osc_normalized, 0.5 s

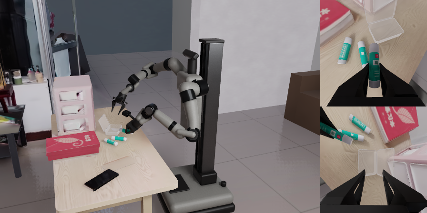R 515 -133 140, 47 24 -85, 85 -37 37, 44. L 462 18 58, 47 -51 -72, -71 -71 4, 24. Base. Camera 721 1642 824, -26 -90 -34, -96 28 0

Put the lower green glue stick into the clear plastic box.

[0.007, 0.010, 0.006, 0.001, -0.018, 0.026, 0.00, 0.234, 0.070, 0.088, -0.022, 0.016, -0.564, 0.74, 0.000, 0.000, 0.000]
